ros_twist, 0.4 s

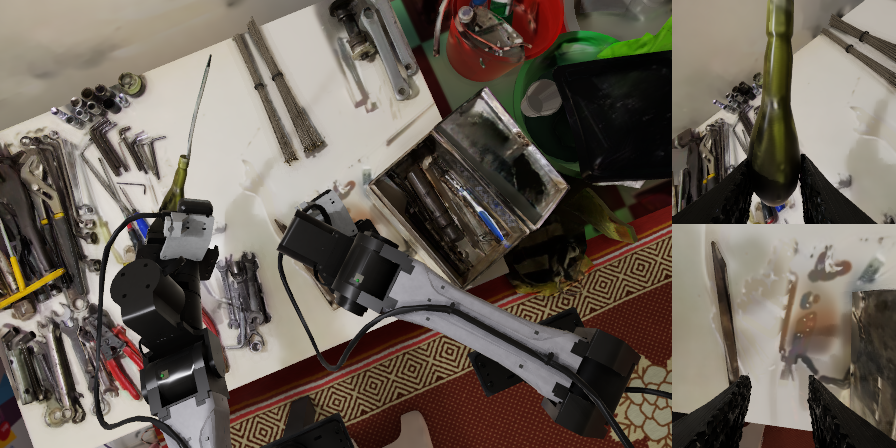R 300 2 107, 15 1 -99, 17 -99 2, 43. L 442 210 183, 82 -10 -56, -41 -79 -45, 33. Camera 295 22 874, 6 -3 -100, -40 -92 0

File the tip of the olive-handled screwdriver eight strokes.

right_twist: {linear: {x: 0.006, y: 0.061, z: -0.043}, angular: {x: -0.02, y: 0.07, z: 0.03}}
right_gripper: {position: 0.042}
left_twist: {linear: {x: 0.070, y: 0.052, z: 0.053}, angular: {x: 0.11, y: -0.28, z: -0.28}}
left_gripper: {position: 0.000}
